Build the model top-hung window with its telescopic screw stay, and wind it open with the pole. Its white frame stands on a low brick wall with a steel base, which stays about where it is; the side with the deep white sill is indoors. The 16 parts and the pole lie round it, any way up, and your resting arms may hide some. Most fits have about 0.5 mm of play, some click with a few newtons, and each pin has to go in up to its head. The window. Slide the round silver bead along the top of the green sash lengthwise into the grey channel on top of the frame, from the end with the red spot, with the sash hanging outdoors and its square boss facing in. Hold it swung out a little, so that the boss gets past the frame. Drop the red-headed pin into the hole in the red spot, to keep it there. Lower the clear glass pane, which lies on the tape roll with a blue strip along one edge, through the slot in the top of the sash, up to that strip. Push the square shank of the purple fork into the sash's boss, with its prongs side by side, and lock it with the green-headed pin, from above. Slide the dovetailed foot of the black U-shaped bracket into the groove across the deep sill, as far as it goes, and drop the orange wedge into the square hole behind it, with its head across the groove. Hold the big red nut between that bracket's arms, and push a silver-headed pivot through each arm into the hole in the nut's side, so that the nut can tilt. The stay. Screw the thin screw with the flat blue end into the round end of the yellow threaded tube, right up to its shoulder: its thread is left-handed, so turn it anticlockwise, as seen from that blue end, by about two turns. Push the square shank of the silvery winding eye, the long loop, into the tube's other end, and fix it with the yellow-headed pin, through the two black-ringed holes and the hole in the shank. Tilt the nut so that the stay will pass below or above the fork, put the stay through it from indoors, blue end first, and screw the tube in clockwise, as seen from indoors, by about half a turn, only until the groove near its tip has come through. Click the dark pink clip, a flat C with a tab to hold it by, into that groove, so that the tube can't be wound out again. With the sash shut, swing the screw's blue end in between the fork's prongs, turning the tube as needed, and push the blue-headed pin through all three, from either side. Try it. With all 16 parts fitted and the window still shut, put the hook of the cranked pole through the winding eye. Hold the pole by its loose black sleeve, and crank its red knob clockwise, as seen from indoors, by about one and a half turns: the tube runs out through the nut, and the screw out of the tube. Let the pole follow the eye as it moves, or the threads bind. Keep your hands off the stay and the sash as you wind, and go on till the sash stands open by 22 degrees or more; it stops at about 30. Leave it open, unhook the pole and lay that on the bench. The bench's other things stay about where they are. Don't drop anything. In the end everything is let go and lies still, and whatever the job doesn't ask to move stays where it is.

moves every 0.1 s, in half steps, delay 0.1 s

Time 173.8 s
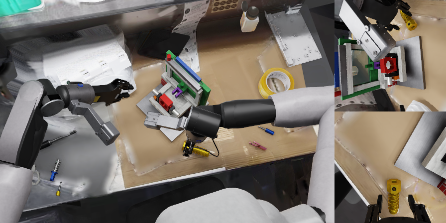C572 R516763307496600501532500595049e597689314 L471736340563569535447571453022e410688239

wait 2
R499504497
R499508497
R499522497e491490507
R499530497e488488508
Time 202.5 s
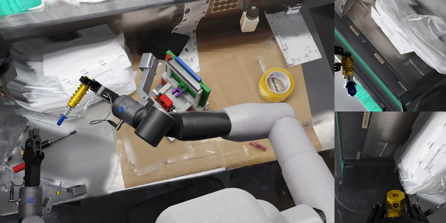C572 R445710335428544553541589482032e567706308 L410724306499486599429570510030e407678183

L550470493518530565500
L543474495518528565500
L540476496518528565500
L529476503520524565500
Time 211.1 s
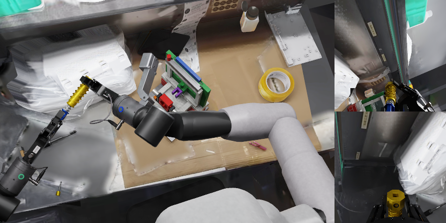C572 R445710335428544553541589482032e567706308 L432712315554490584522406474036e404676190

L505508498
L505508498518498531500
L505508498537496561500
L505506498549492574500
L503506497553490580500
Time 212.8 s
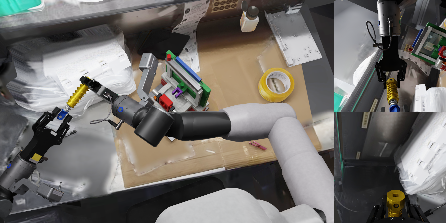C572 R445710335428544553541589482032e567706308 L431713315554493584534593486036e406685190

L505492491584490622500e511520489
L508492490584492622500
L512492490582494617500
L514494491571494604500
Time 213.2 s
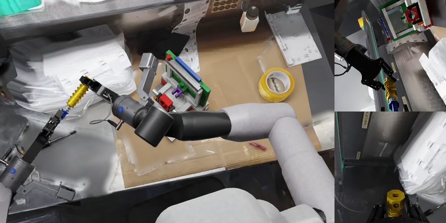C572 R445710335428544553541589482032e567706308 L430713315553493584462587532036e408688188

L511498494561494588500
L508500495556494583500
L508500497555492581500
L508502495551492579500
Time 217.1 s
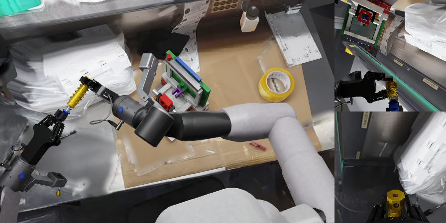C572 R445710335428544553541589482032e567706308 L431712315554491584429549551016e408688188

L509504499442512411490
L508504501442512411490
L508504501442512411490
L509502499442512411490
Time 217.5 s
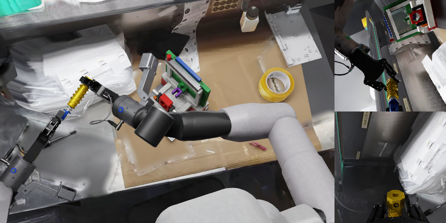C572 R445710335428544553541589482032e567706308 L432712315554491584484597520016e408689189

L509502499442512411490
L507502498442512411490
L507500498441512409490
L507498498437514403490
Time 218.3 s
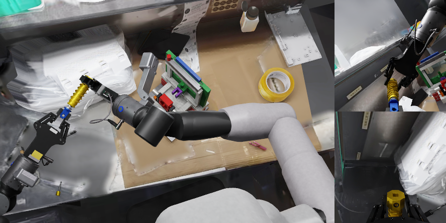C572 R445710336428544554541589482032e567706308 L433714316554492584577544454016e405683191

L505492498437512397490
L504492500435512396490
L502492501437512401490
L499494502441510409490
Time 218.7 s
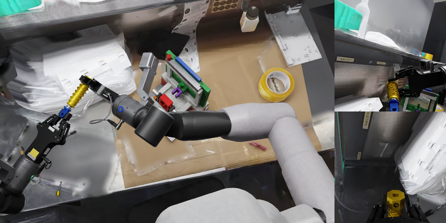C572 R445710335428543554541590483032e567706308 L434713316555491583575462446016e405680190

L499494504447508420490
L499494504453508428490
L497494503463504445490
L495496502475502460490
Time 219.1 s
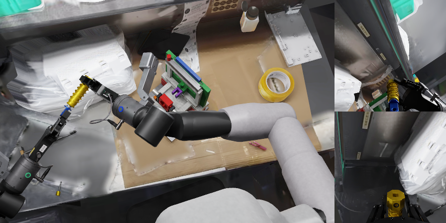C572 R445710335428544554541589482032e567706308 L435713316555491583534412468016e405679190

L495496502488502480490
L494498504
L494496504
L494496504
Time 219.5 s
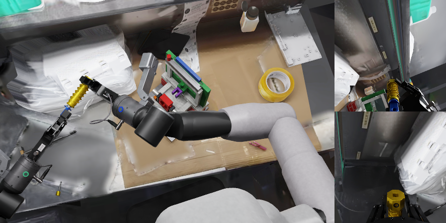C572 R445710335428544553541589482032e567706308 L435713316556491583521405475016e405679190

L494496504
L494496504
L494496504
L494496504
L495496502
L495496502
L496498500
L496498500
L496498500
L496498500
L496498500
L497498501
L497498501
L497498501
L497498501
L497498501500498500521
L497498501500498500521
L503500499500500500518
R500496504 L508506495
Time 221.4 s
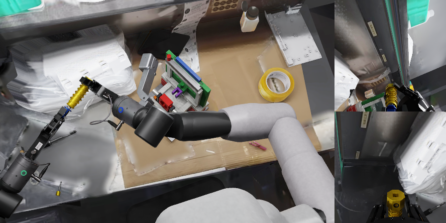C572 R445711335428544553542589482032e567706308 L433712317554490584522406475034e405679190

R500496504 L510506495
R500496504 L510506495
R500496504 L510506495
R501496503 L510506495516500530500
L510508495535496559500
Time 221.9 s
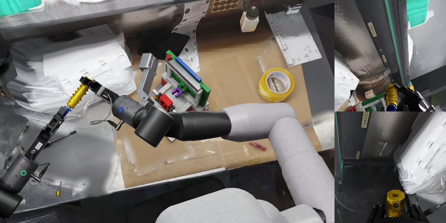C572 R445710335428544553541589482032e567706308 L432712317553490584527408472036e405679190

L510504495547496574500
L512508496551494579500
L510506497555494581500
L508510497553494580500
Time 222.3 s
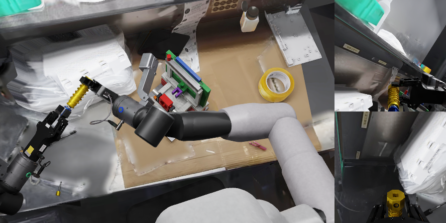C572 R445710335428544553541589482032e567706308 L433711317554490583571451448036e405680190

L505508498553492580500
L505508498553490580500
L505506498552492582500
L505506498552492582500
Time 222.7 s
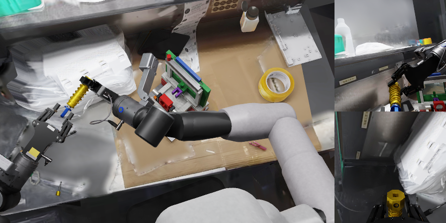C572 R445710335428544553541589482032e567706308 L433712317555491583582524448036e405683190

L504504500555492581500
L504504500556492583500
L503504499558490589500
L503502497564490595500e525552486
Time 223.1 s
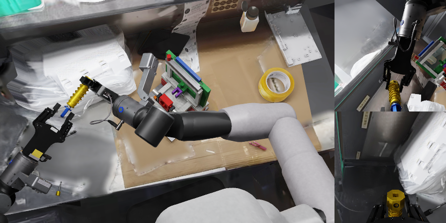C572 R445710335428544553541589482032e567706308 L433712317555491583556578471036e407687191

L503502497567490599500e527556485
L501500496570488602500e529552485
L501498496565490593500e522538487
L504498495557492582500e516526491
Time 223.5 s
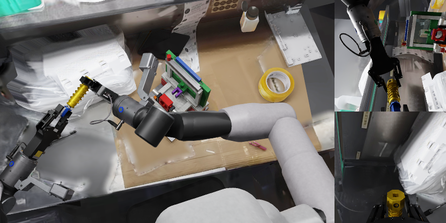C572 R445710335428544553541589482032e567706308 L432712317555492583506600506036e410694189

L508498495534496545464
L508498497509500510464
L507504498500500500477
L507502498500500500485
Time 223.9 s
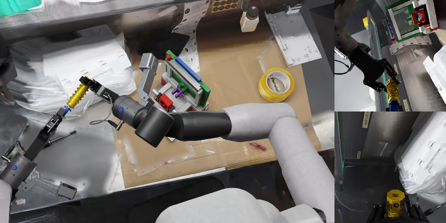C572 R445710335427544553541590483032e567706308 L432711317555491583478594525016e411697188

L509502499500502500485
L507502498500502500485
L507502498
L507502498
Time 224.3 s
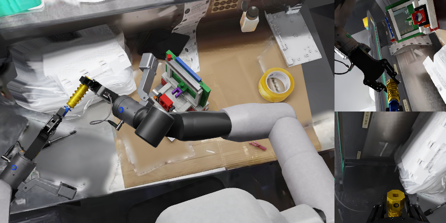C572 R445710335427544553541590483032e567706308 L432711317555491583478594524016e411697188

L509502499
L509502499
L507502498
L507502498
L507502498
L507502498
L507502498
L507500498
L504500500
L504500500
L504500500
L504500500
L504500500
L504500500
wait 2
L503500499486502480490
L502500501472504457490
L500502500457508434490
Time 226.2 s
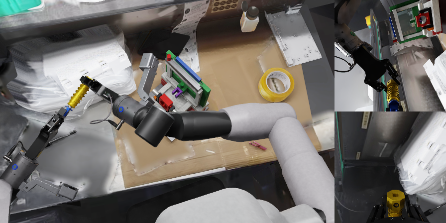C572 R445710335428544553541589482032e567706308 L433712317554491583489598518016e411696188

L500502500447510420490
L499504502443512414490
L499504502438512410490
L499504502433512401490
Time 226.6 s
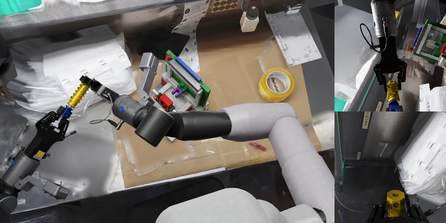C572 R445710335428544554541590483032e567706308 L433712317555490583542589483016e409693189

L498504499427514393490e479454509
L498504499421514382490e485462505
L499502497416516373490e489466500
L500500496412518366490e491470496
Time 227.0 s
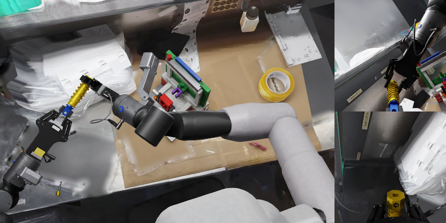C572 R445710336428544554541589482032e567706308 L434713318554491584577545455016e407687190

R497498497 L500498494410518361490e493474495
R498498495 L503496493413516359490
R498498495 L500494494415516365490
R498498495 L500494494427514384490
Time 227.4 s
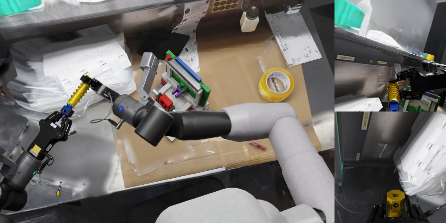C572 R445710336428544554541589482032e567706308 L435714318555491583573456448016e406684190

R497496497 L499494497443510409490
L498496499462506443490
L498498499473506460490
R498496499 L496498500486504480490
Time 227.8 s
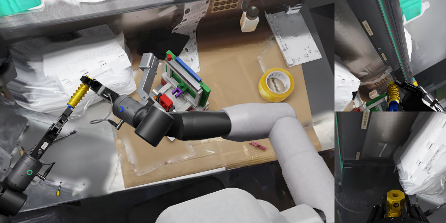C572 R445710336428544554542589482032e567706308 L436713318555490583528408471016e405682190

R498496499 L496498500496500494490
R498496499 L496498500
L494500500
L494500498
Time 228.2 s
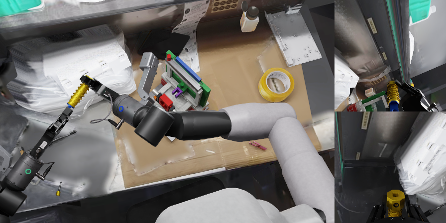C572 R445710336428544554541589482032e567706308 L436713318555491583523406474016e405682190

L496500499
L496500500
L496500500
L496500500
L496500500
L496500500
L496500500
L496500500
L496500500500500500515
L496500500500500500515
L496500500500500500513
R504504506 L494500500
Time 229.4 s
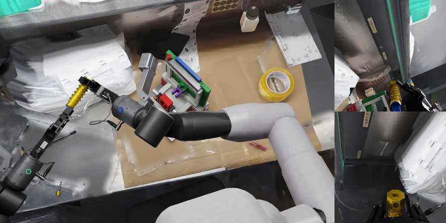C572 R444709335427543553541590483032e567706308 L436713318555491583523406475028e405682190

R504504506 L494500500
R504504506 L494500500
R503504503 L494498500
L493500497
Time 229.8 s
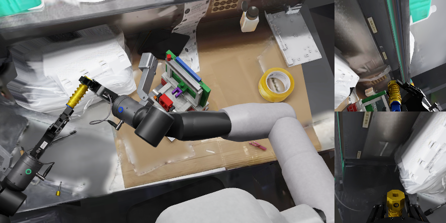C572 R444710335427544553541590483032e567706308 L436713318555491583522406474030e405682190

L490500494
L482502485
L479504477
L473508470
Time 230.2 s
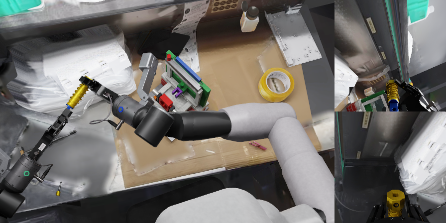C572 R444710335428544553541589483032e567706308 L435712316555490583522406474030e405680189

L472510468
R504502506509496499490 L478508479
R508504512518494498490 L488506491
R514510509536486497490 L494502498
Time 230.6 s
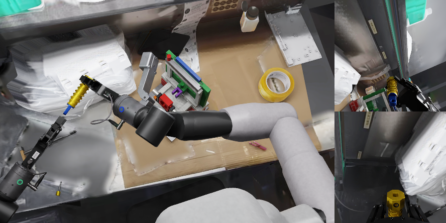C572 R445710336427542554542590487032e569706309 L431713311555490583523406474030e405675188

R514514503550476493490 L494502500
R515532482554466488490 L494502500
R515536467556460487490 L494502500
R513540456553452484490 L478514490500500504500
